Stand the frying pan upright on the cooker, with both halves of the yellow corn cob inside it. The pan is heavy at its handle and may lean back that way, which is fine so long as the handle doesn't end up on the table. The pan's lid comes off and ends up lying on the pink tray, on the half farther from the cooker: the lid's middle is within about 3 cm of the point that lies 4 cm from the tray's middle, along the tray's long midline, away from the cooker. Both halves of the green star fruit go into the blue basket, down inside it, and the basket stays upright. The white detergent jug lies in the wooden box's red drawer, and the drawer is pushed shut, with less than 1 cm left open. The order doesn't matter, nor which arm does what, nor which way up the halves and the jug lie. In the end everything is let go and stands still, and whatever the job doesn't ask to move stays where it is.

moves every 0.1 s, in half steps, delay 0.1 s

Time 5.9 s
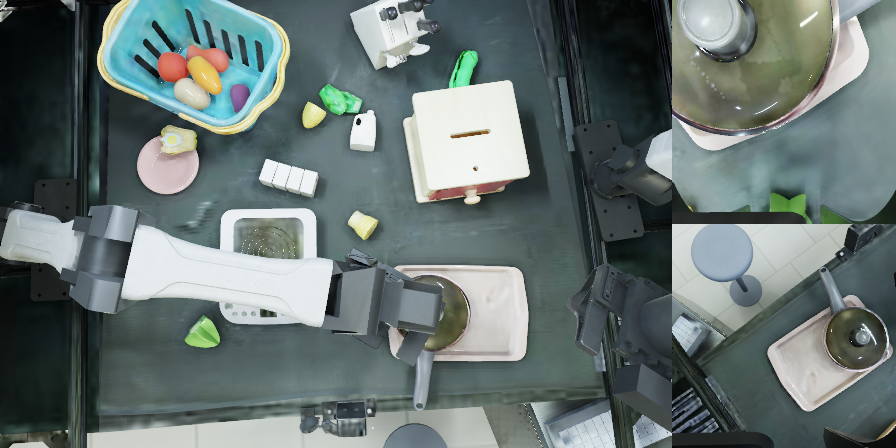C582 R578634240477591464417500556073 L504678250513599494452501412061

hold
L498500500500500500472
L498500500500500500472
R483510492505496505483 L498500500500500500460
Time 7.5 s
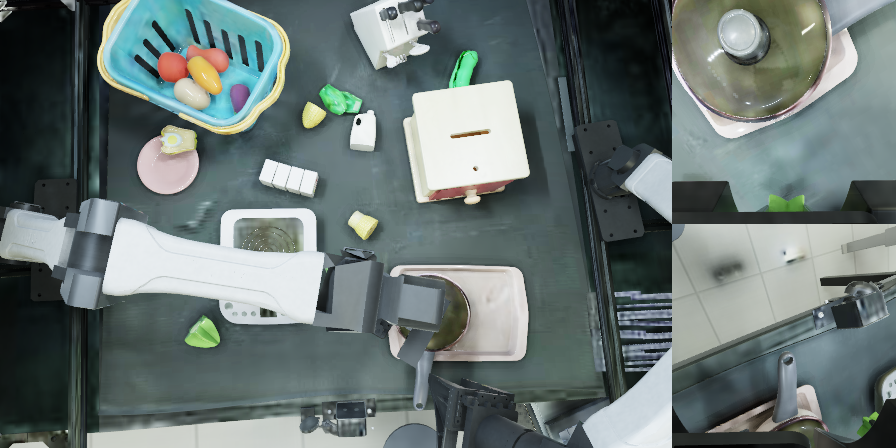C582 R539662216458591504412458520056 L505668253518598493452503412027

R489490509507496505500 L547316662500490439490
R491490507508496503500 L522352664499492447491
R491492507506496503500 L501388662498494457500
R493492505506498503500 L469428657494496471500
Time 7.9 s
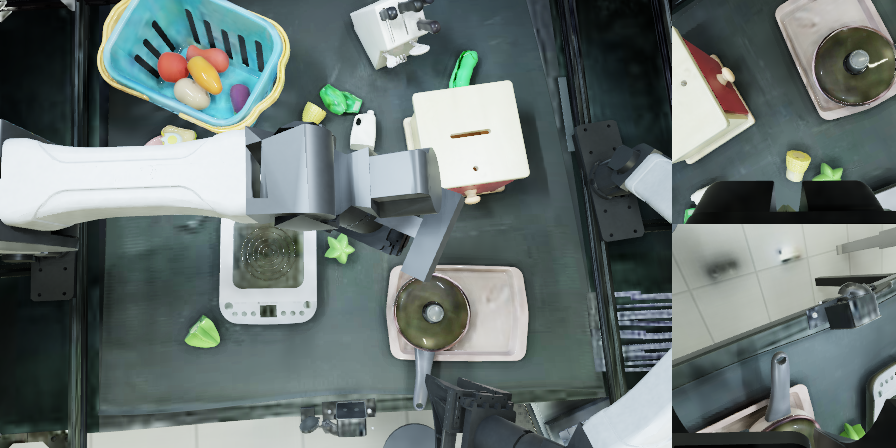C582 R538661216456590504412456518056 L510644279543590497463515408000

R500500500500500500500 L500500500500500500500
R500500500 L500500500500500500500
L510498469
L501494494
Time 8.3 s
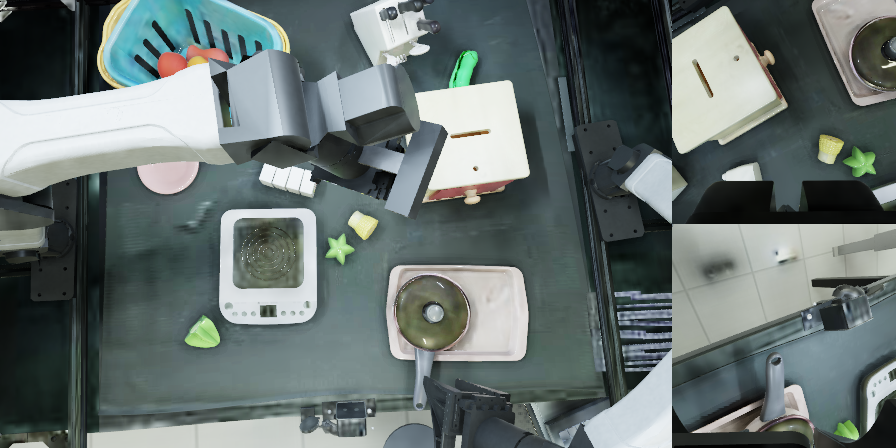C582 R537661216454589504413454517056 L507642288546589498465516408000

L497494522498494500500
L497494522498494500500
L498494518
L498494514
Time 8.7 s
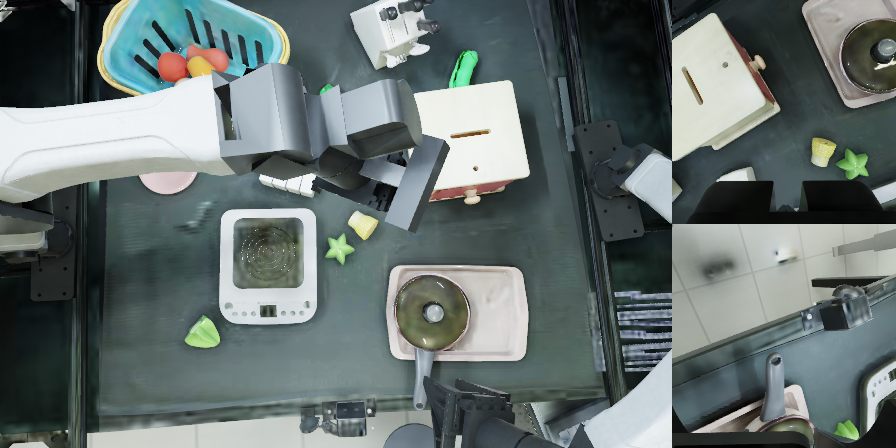C582 R537661216454589504413454517056 L508642287546589497464516408000

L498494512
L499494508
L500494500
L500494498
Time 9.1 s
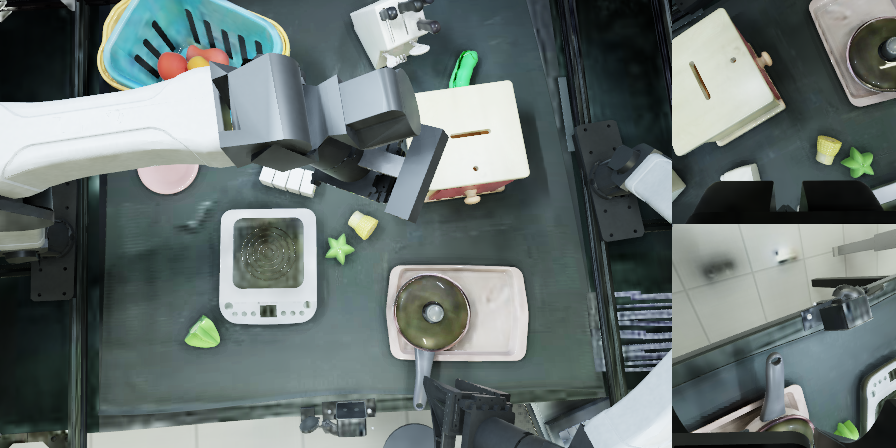C582 R537661216454589504413454517056 L507642290546589498466516407000

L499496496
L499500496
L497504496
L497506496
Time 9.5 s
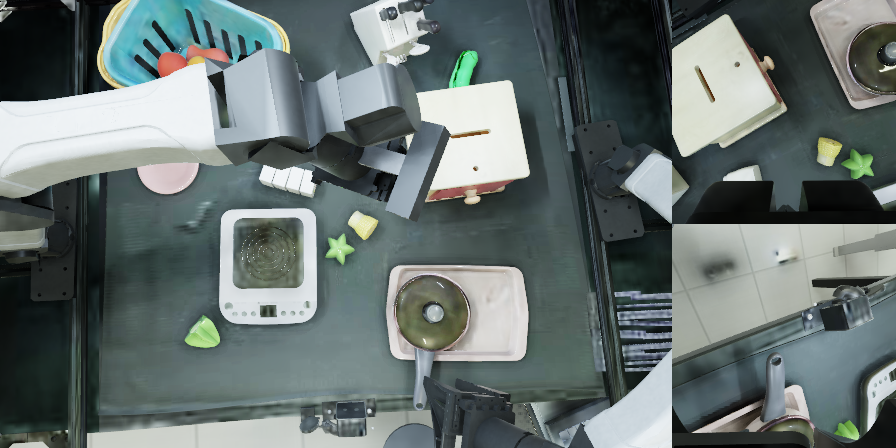C582 R537661216455589504413455517056 L508640290547588498466516407000

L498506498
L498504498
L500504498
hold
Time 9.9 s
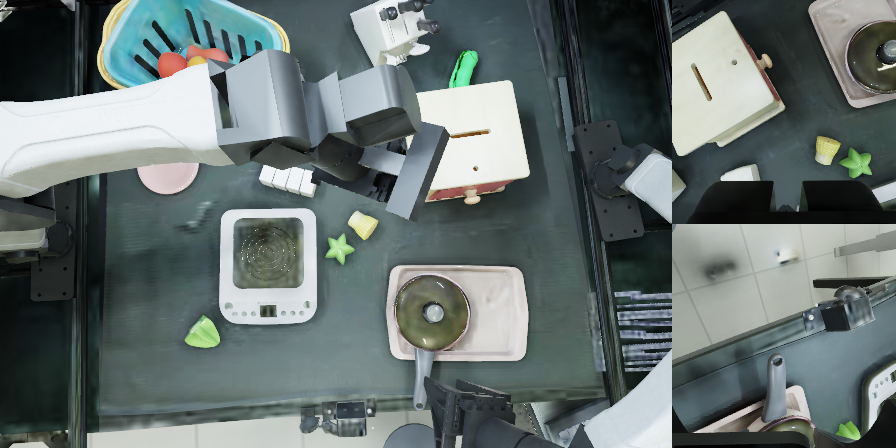C582 R537661216455589504412455517056 L507641289546589498466515407000

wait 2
L498512488496486503540
L495524477491472507540
L489556448484434516540
L484582423476402525532
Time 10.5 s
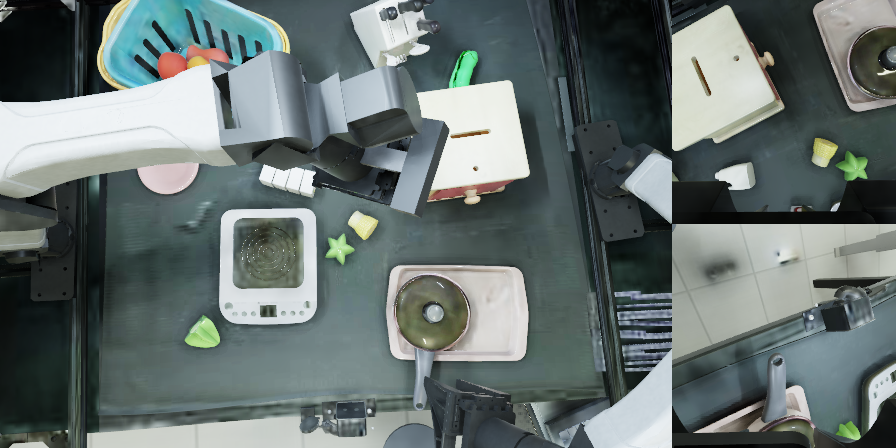C582 R537661216455589504412455517056 L507642288546589498474511404037

L478606404476378529514
L471616401478364529509
L469592431489380523500
L475564458496400516500
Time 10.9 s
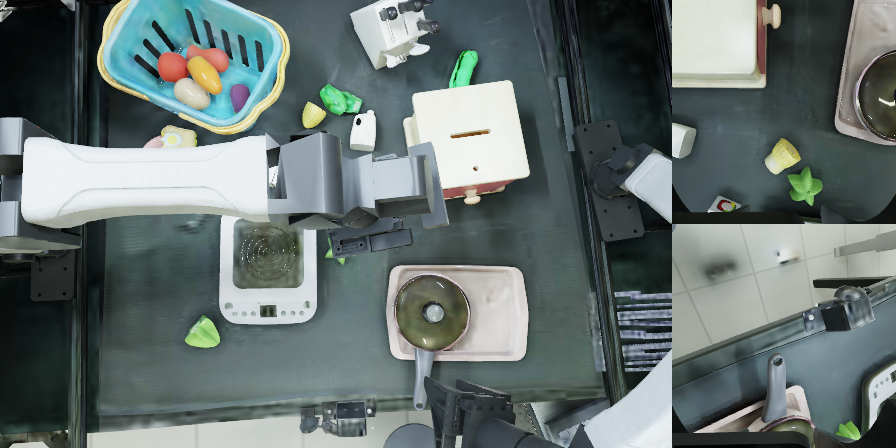C582 R537661216455589504412455517056 L505657272531595505524497403062

L487532488503434506500
L494516503506460503500
L493512509508478503500
L490512511510488503500
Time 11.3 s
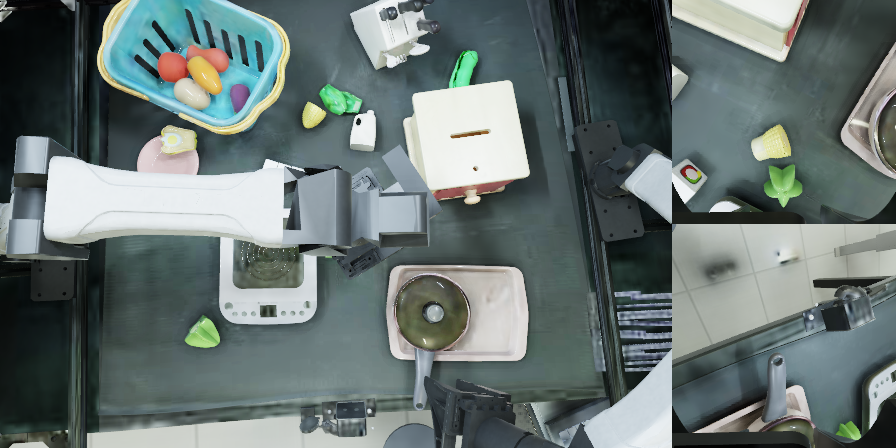C582 R537661216455589504412455517056 L503661267525596511553496416062

L488512511510494503500
L488512511509496505500
L493508509508498503500
L499500506
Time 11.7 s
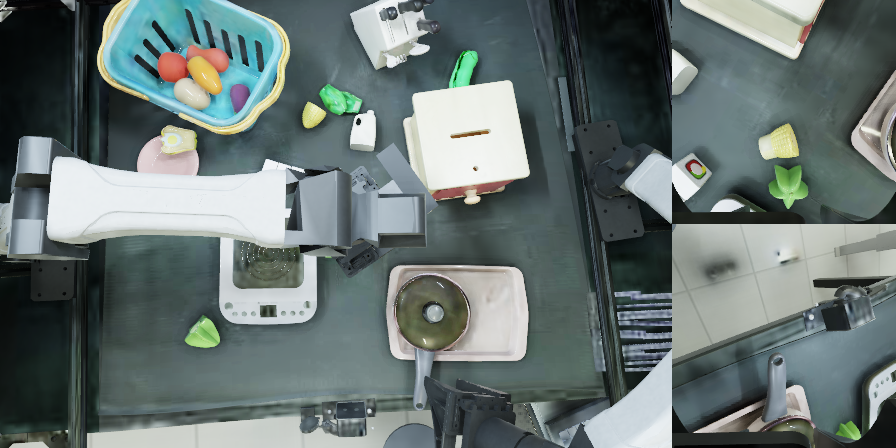C582 R537661216455589504412455517056 L502663269523596514557499418062

hold
hold
hold
L503496496
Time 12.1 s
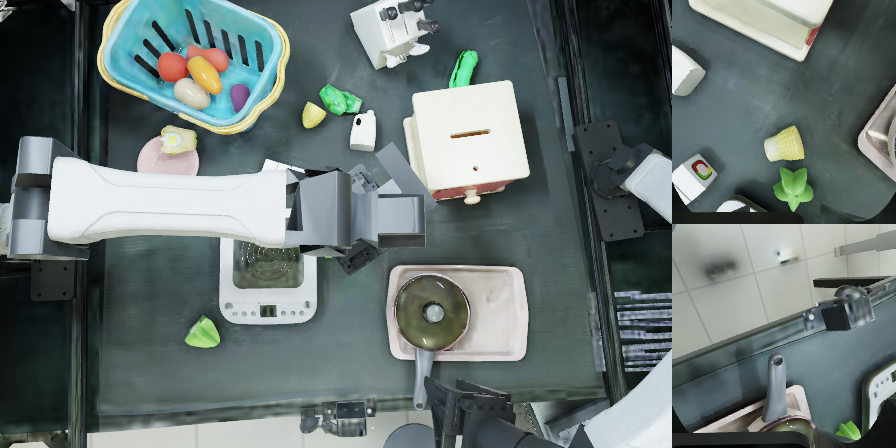C582 R537661216455589504412455517056 L502663270522596516558501418062

L503496496
L503498496
L503498496
L502496498
L502496498
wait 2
R494520503502498500500 L503508492
R485538504 L506520485498504498500
R479562507504498501500 L508544485498506498500
R471582506 L516562488499506496500
R467578504 L521564495499504494500
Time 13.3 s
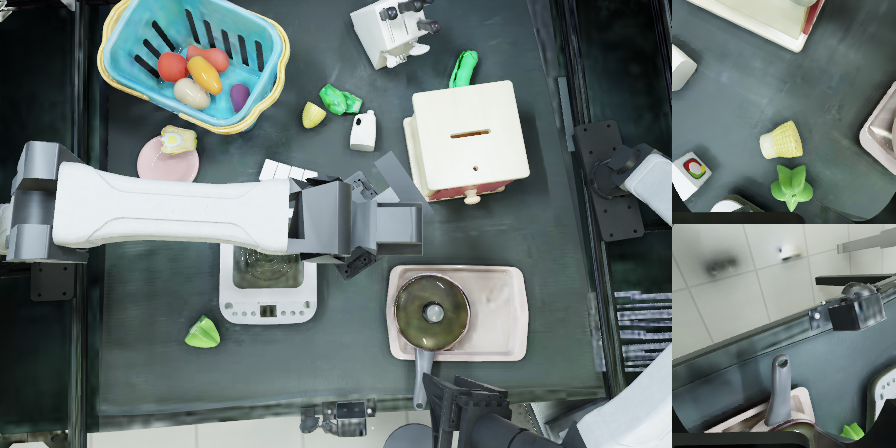C582 R537665217456590506412456517056 L501667268521597516556502417062

R466562496 L526560499497502494500
R471534488495496505500 L526554501499502494500
R478516483493494507500 L524550501499502494500
R484508486495494505500 L518536500
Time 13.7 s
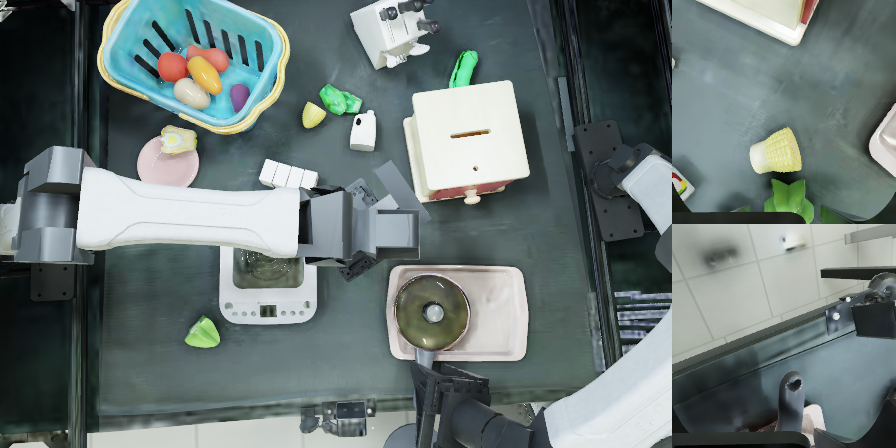C582 R534674219457590509411457516056 L502674267522596516556501417062

R485508488495496505500 L516524502
R489508492497496504500 L514518502
R489508492497496504500 L510516501
R491508495 L508516501
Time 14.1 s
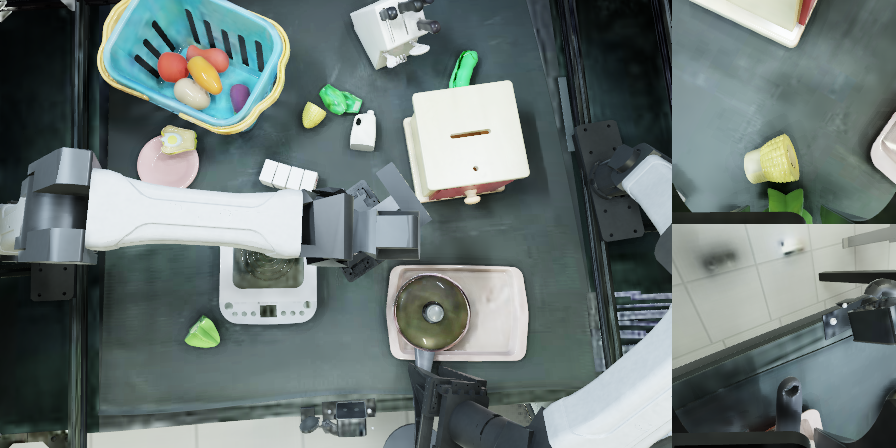C582 R534674218456590507412456516056 L503676267523596516556500417062

R494508497 L506516501
R498506502 L504514501
R499504504 L502510502
R499500504 L500506500
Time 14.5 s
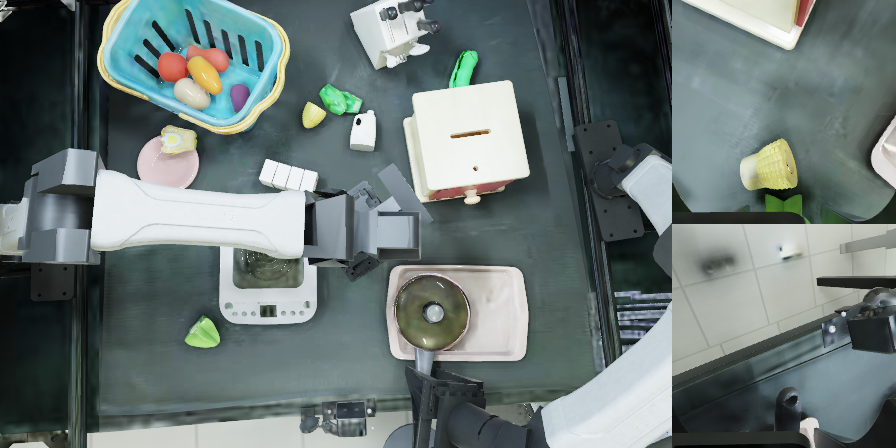C582 R533675217455589506412455515056 L504678267524596516556500417062

hold
hold
hold
hold
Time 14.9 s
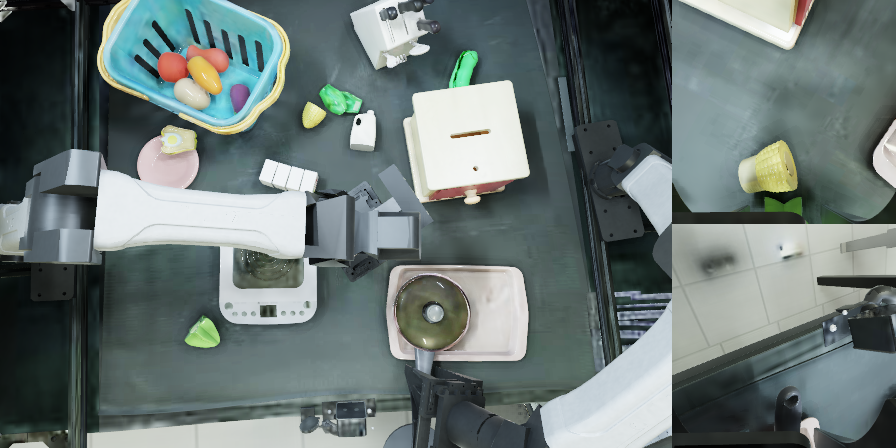C582 R533675217455589506412455515056 L504678267524596516555500417062

L500498500500500502471
L500498500500500502471
R500498500500500500475 L498498500500500502460
R500498500500500500475 L500494500498500500469
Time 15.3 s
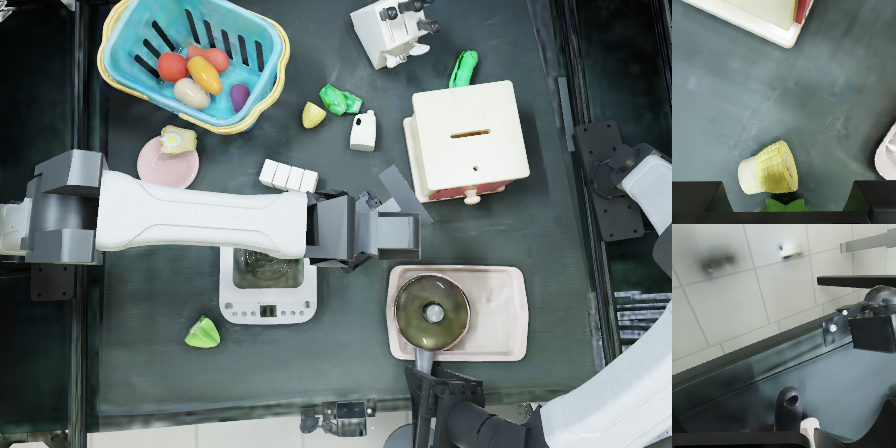C582 R533675217455589506412455515050 L504679267524596516555500417030

R500496500500500500460 L500494500498500500471
R500496500500500500477 L500494500498500500471
R500496500500500500480 L500494500498500500471
R500496500500500500481 L500494500
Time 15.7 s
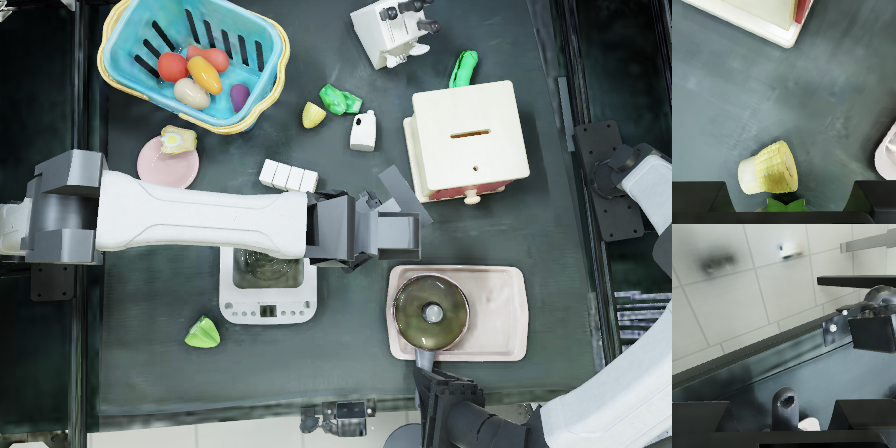C582 R533675217455589506412455515021 L504679267524596516555500417029

R500496500500500500481 L500474500
R500496500 L498456500
R500478500 L498406502500500498490
R500460502 L496364503501502494490
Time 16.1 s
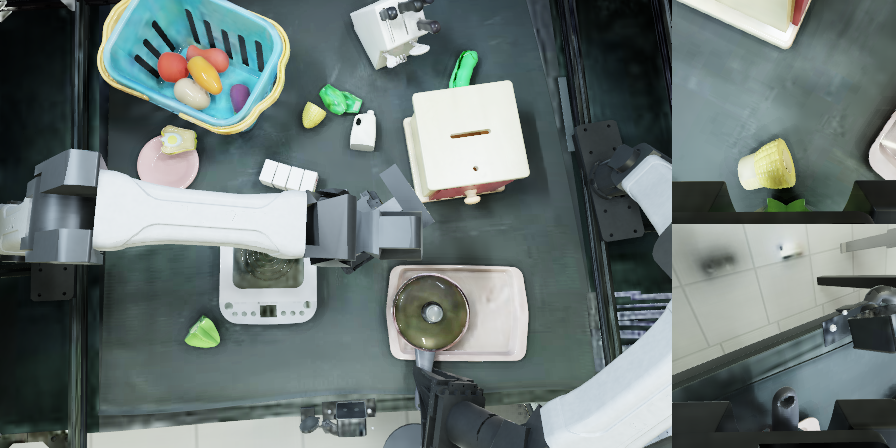C582 R533675217455589506412455515021 L504676267523596515555500416029

R485424508500496502490 L493324507502502486490
R470390516498494502490 L485302508501504480490
R424392538498484502490 L455306538503514478490
R387400560498474502490 L432320568503524474490
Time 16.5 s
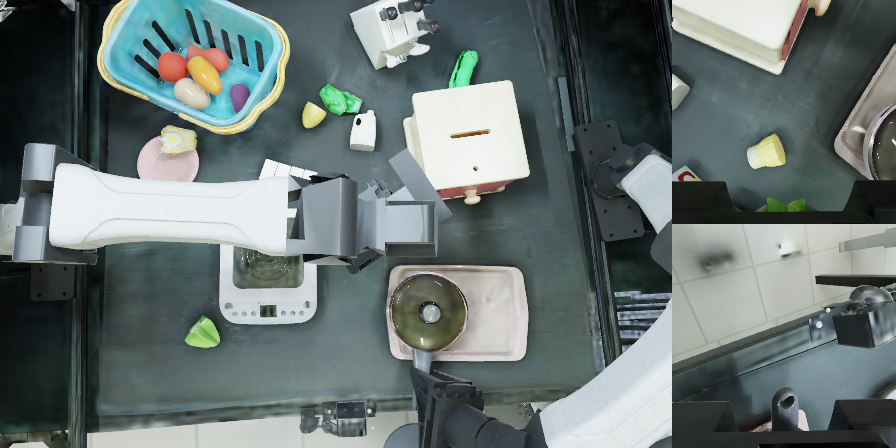C582 R529670218456589506412455514021 L506656267530594514553496415029

R361416574498464502490 L405374610507538477490
R351426575498456502490 L389430638511550481490
R349430561495450505490 L396474647515558480490
R347434544493446507490 L414490644516566474490
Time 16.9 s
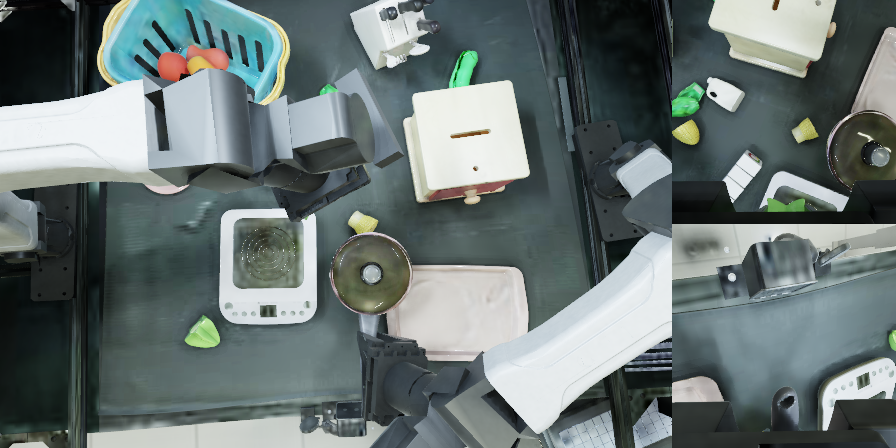C582 R507662234457590503410457505021 L490639284538592510539493408029

R350450534495446507490 L425486637519572466490
R358472534499446504490 L429474636524574459490
R402512525504454499490 L429468638528574455490
R442540514505462495490 L425468637530574456490
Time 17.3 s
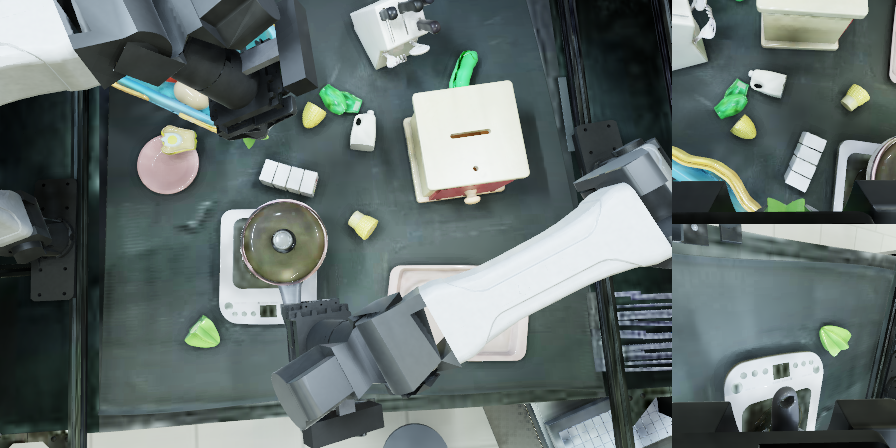C582 R481653244451587491414451491021 L472641308546589500513493401029

R480556495503472492490 L428472632532572458490
R495560477501480494490 L427480623534572460490
R500554472498486498490 L444484585529562467490
R496550473498490502490 L459490549521550477490
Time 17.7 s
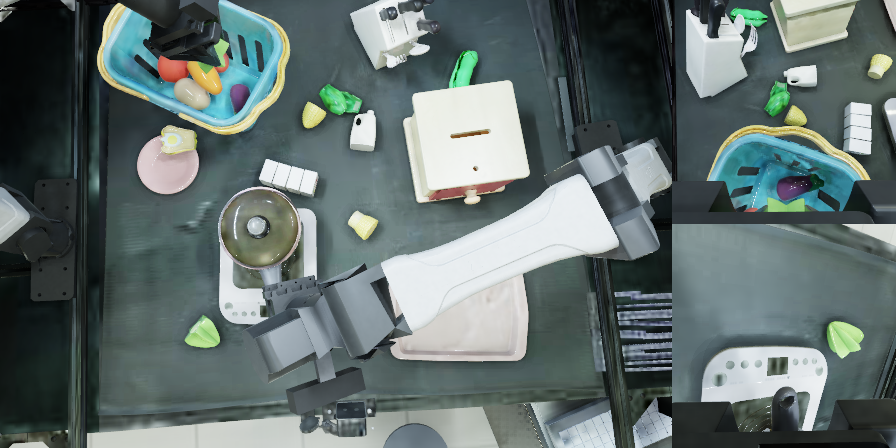C582 R476661248456589490413455481021 L458639332561579496486505401029

R493534475496492503490 L484494514512536487490
R491518475495492505490 L501496496505524493490
R489506474495492507490 L505492493505514495490
R491502475495494507490 L503490496503508496490
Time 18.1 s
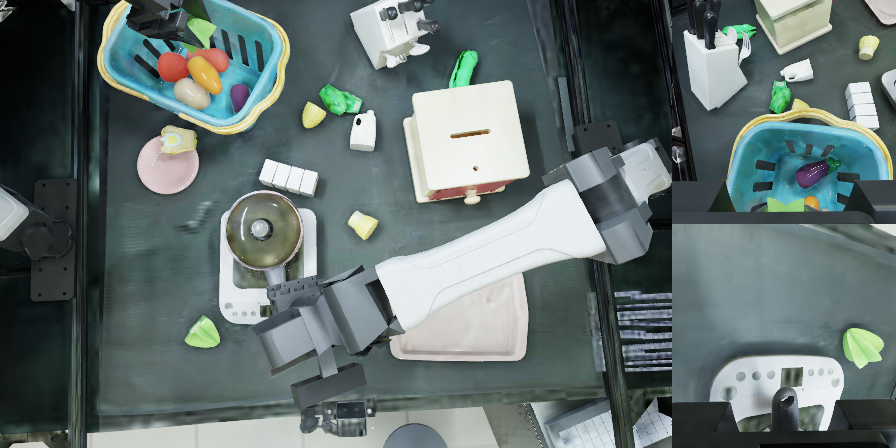C582 R477666248458590490412457479021 L455639336565575489471512405029

R493502477495494505490 L500490498
R495500477496494503490 L498490498
R497500479496494503490 L498492500
R498500484 L498496500
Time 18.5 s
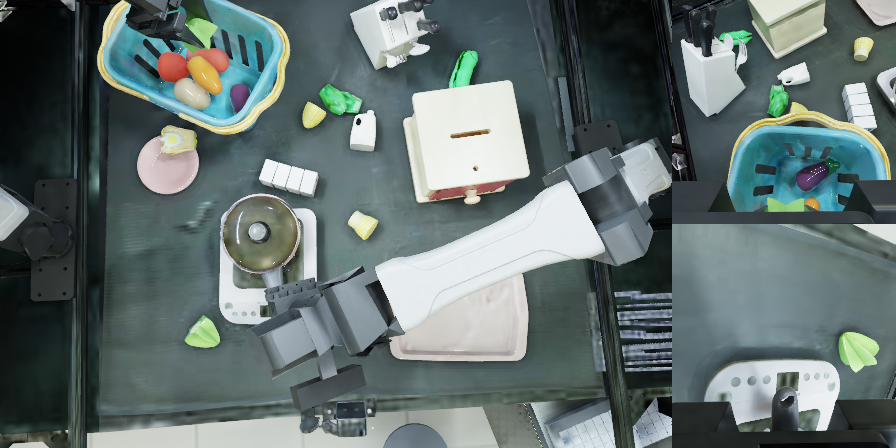C582 R476666247456589488413455479021 L455638336566574488468513406029

R499502492 L498496500
hold
hold
R501500504
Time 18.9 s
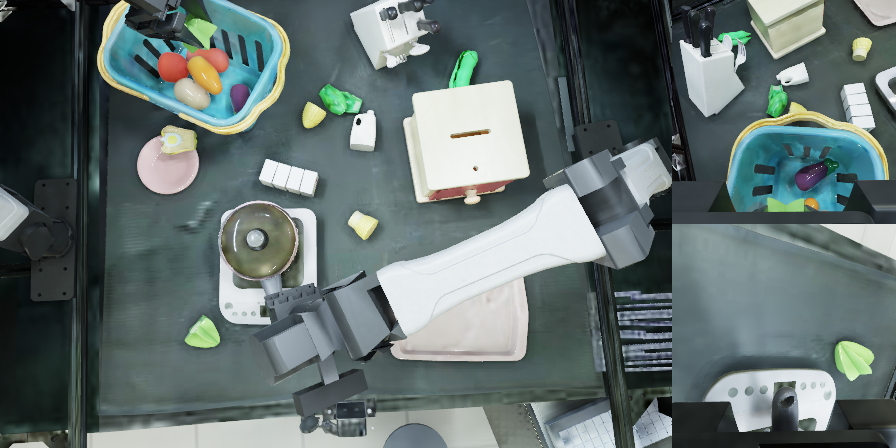C582 R476666245456589486414454478021 L455638335566574488468513406029

R501498504
R501498504
R499496504
R499496504
R499496504
R500496502
hold
R500496502502502500531 L506514499504506501490
R500496502502502500531 L512532498508514501490
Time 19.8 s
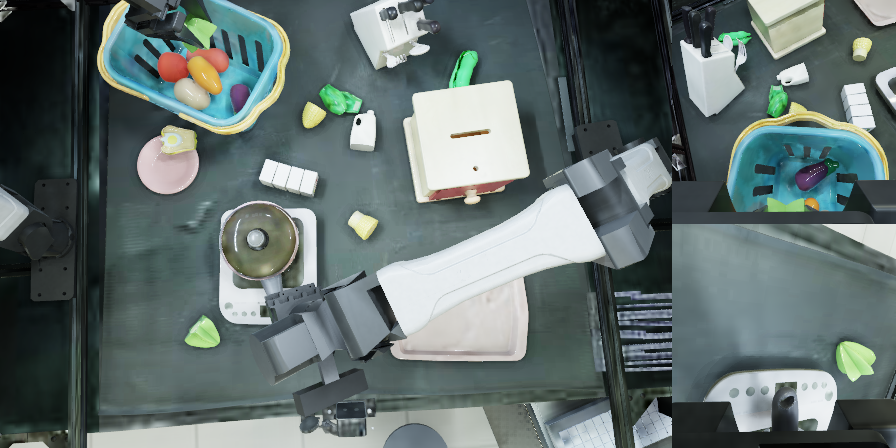C582 R476666245456589486414454478021 L455638335566574488468513406029

R500496502500502500528 L525562495510516503490
R500496502500500500507 L535592495510518503490
R508476503 L543616492508514503490
R516458504 L547626496508510503490
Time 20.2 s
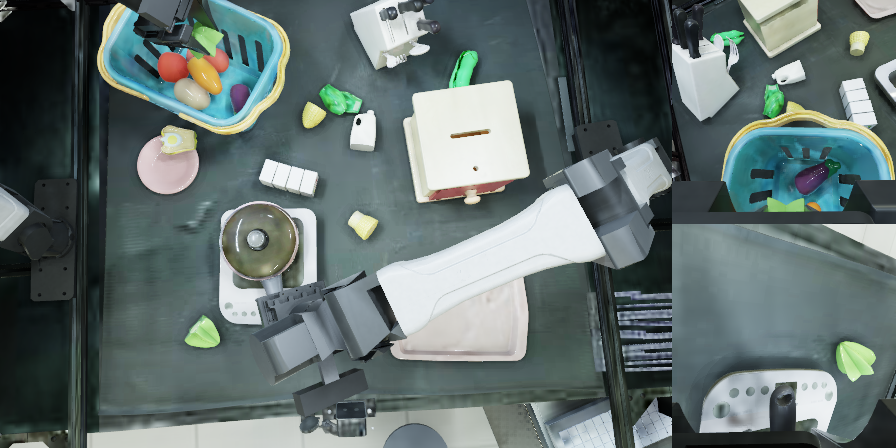C582 R476666245456589486414454478051 L457644334565574485463514408029

R524428517490516499510 L544612504508506501490
R530398530478532499510 L541594512510502499490
R519390551452566500505 L535574513510500499490
R505390567429592503500 L529564510510498499490
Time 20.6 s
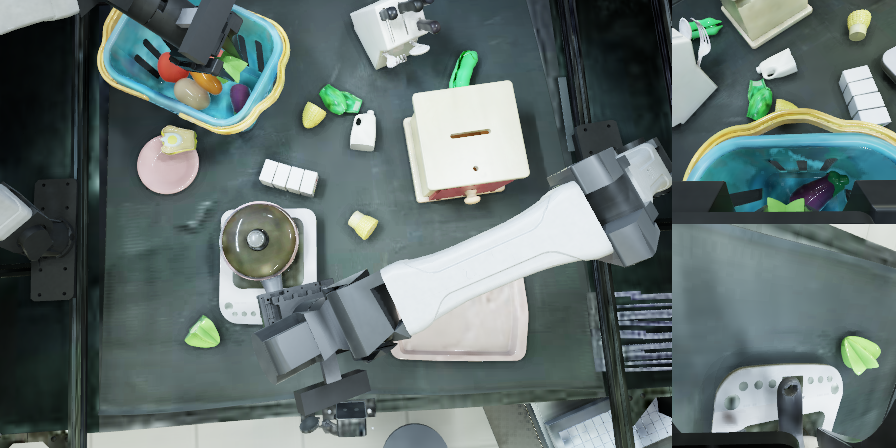C582 R478664246457589486412456485061 L462658333564575482459514410029

R493408582411612500500 L519550507508498501490
R489430585402620495500 L512542504505496505490
R490448571396618490500 L506534501503496504490
R495458556393612488500 L502534498501496506490
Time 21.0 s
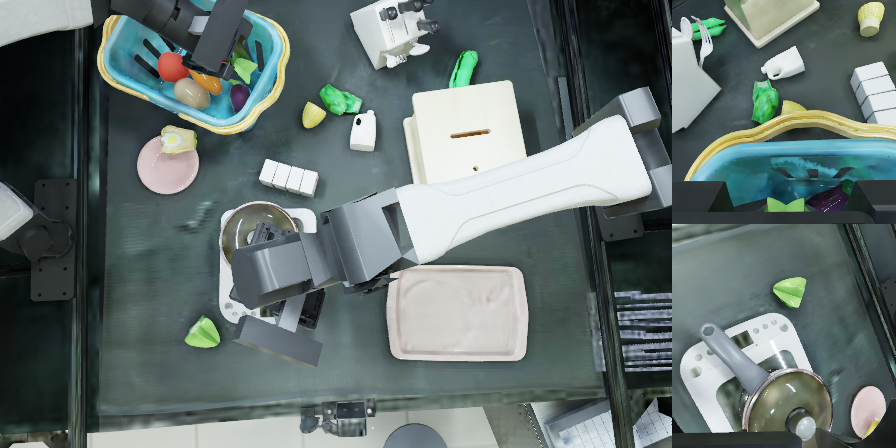C582 R477652262447583481421461548059 L465661334566574485459518411029

R491478525407588490500 L501534496501498506490
R483490504424566494500 L499536494501498508490
R475508478448538499500 L499532494499498506490
R471526464467520504500 L498520498
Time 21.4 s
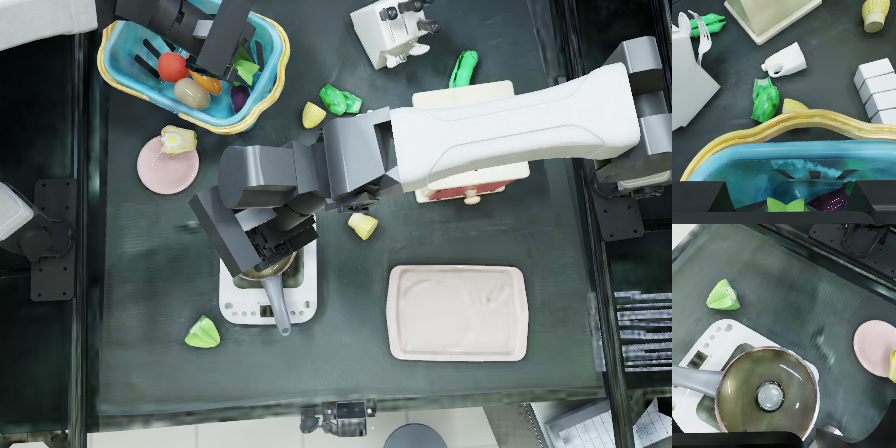C582 R474653272441577476455494589059 L465664333564575485459517410029

R473538462479508503500 L500506502
R476554467486504500500
R488554472491502495500
R497546477493500493500
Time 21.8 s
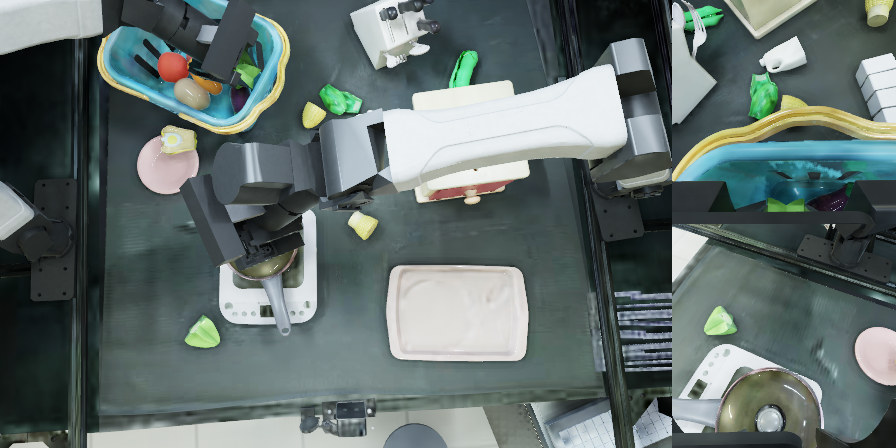C582 R470654270437573473458497591059 L465665334564575486460518410029

R500532482495500495500
R500522484494500497500
R500520484494500497500
R502522484494500497500
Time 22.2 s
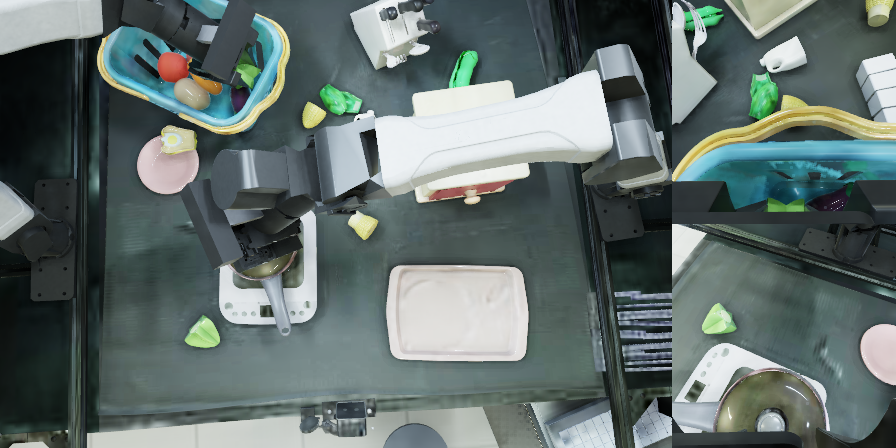C582 R470656269437573473459498591059 L465665334564575486460518410029

R504522486495500495500
R504522488
R503514494
R502506500
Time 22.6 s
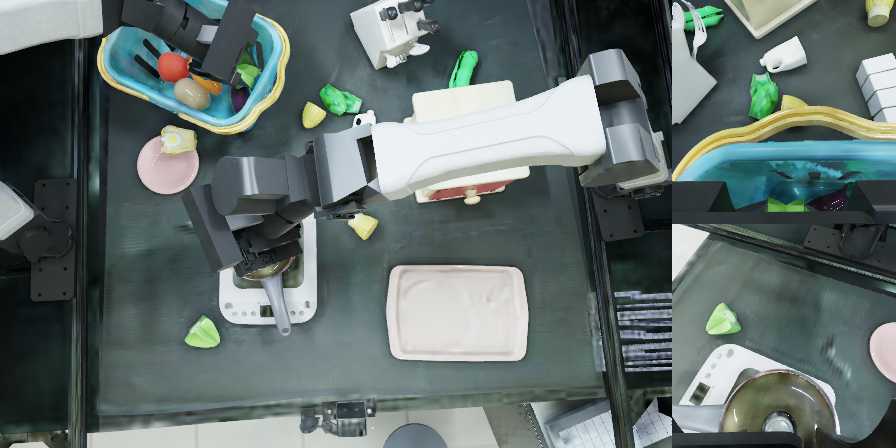C582 R470659267439574471459501591059 L465665334564575486460518410029

R500498502
R500494502
R500494502
R500494502
R500494502
R500494502
R500496502
R500494502
R500496502
R500496502502500502472
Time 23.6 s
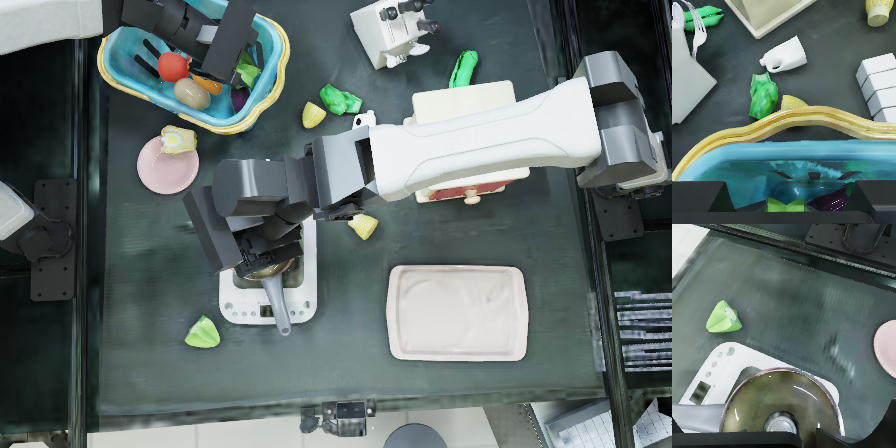C582 R470660267439574471459502591059 L465665334564575486460518410029

R500494502502500502472
R500494502500500502460
R498492502500500502475
R498492502502500502478 L498500498500502502515
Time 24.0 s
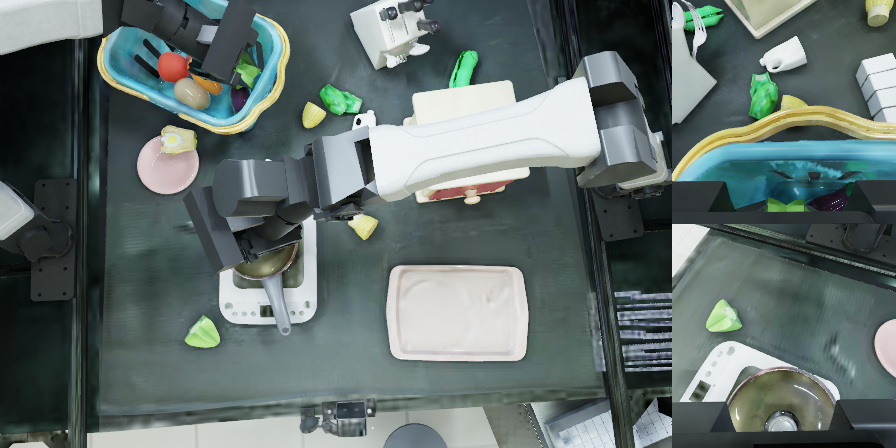C582 R471660267439574471459502591022 L465665334564575486460518410029

R498492502502500502480 L498500498500500502515
R498492502502500502480 L498500498500500502515
R498492502500500502480
R500470502 L496480503
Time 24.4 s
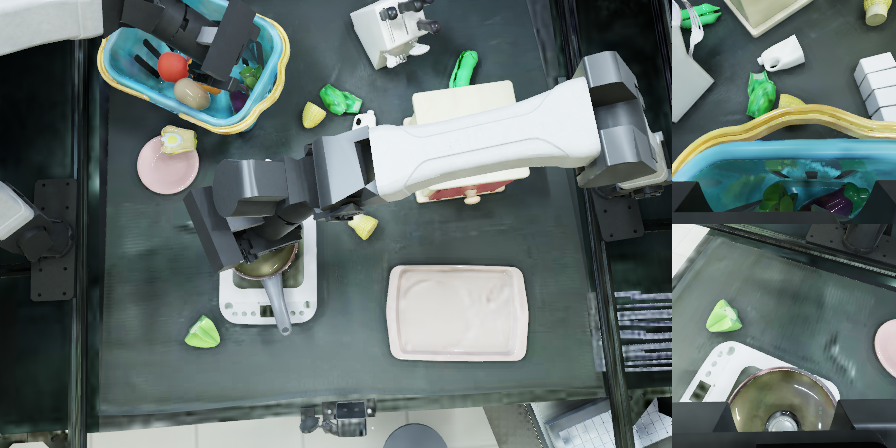C582 R471660267439574471459502591022 L465666333564576486460517410044

R500450502 L489462507
R504404499 L474416511
R510358497 L467368520507502495500
R550380487 L466330526511502491500
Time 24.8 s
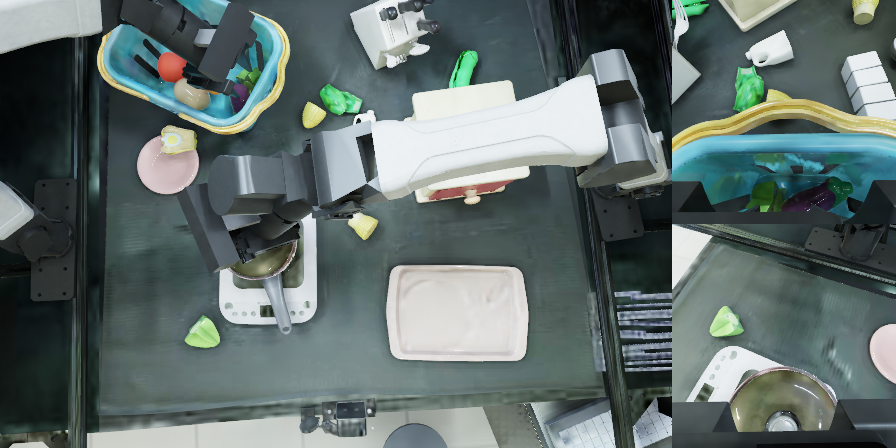C582 R469653267438573471459501591022 L462664331560578482459511409044

R598432475503500494490 L468312516513502492500
R661512461504500482490 L506344467510506499520
R677542447502502486490 L541386421505510509520
R667540444 L574448385501510520512
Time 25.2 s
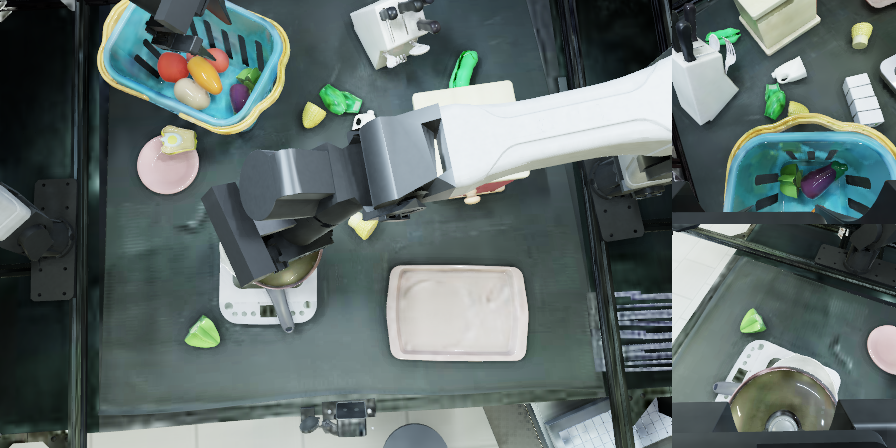C582 R486644262441575470456502590022 L461641334562577486459517410059

R647522445499508510490 L594488369503506525500
R628506446496510518490 L597522382504500527500
R624502448495512520490 L598544402507494525500
R628508446494514517490 L606556417509490523500
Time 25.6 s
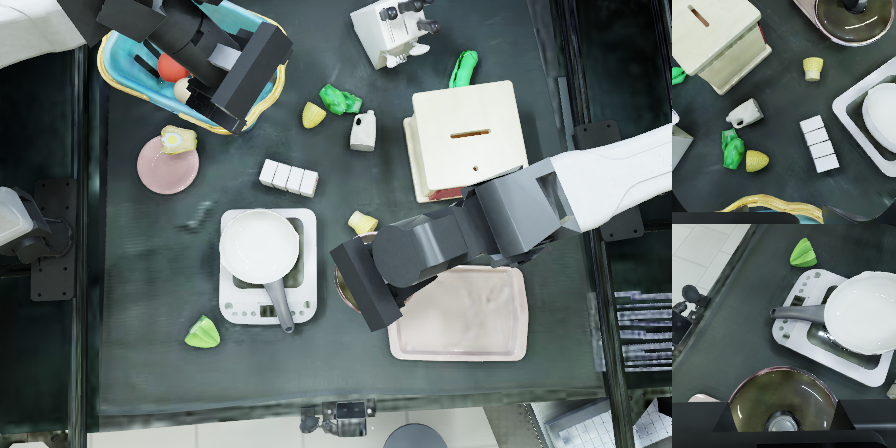C582 R517653253446578470454502589022 L475641309549584478445510417064

R634518449494516513490 L615554423513490520500
R638524450495516509490 L628546420515492512500
R637526454495518507490 L632542417513492510500
R603538465495520507490 L624540416511492510500
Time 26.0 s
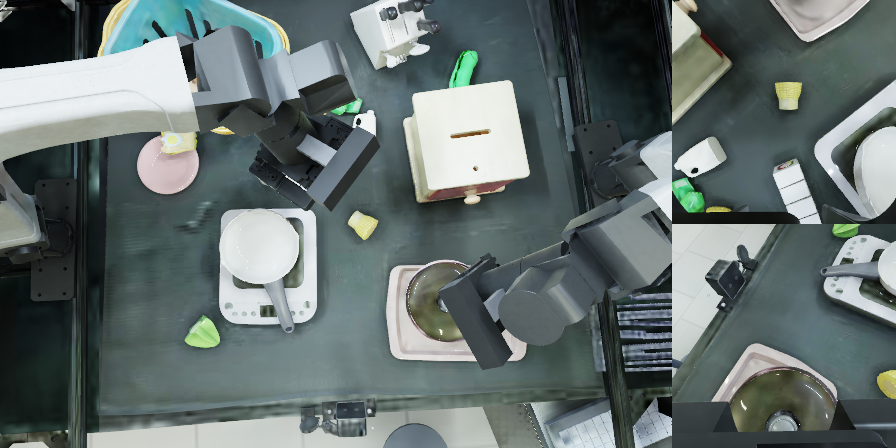C582 R544659243444577469452501588022 L491654291533592478441502419064

R574550478495520507490 L614542416510494513500
R527560494495522507490 L579532436508492513500
R498560500495520507490 L548522456507492511500
R480546497493516509490 L510504483505490509500
